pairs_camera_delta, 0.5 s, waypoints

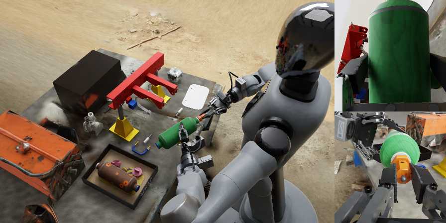R 166 21 1298, -82 51 -25, -56 -65 51, 20. L 75 82 1273, -8 -60 80, 29 75 59, 76. Camera 1189, 1 -66 -75

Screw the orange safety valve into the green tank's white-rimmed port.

R: position x=-2 y=+0 z=+3 rotation rx=-39.9 ry=+25.1 rz=-12.5 grip=-20 | L: position x=+0 y=+0 z=+0 rotation rx=+0.0 ry=+0.0 rz=+0.1 grip=-41
